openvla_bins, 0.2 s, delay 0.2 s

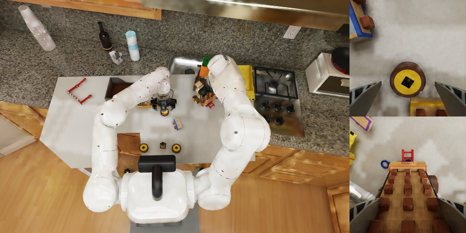R 179 -145 1064, 0 16 99, -81 59 -10, 78. L -63 -43 1204, -2 48 88, -100 3 -4, 76. Camera 1085, 2 -48 -88

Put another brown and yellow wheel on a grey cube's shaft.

128 128 128 128 128 128 107 128 130 131 128 128 128 225
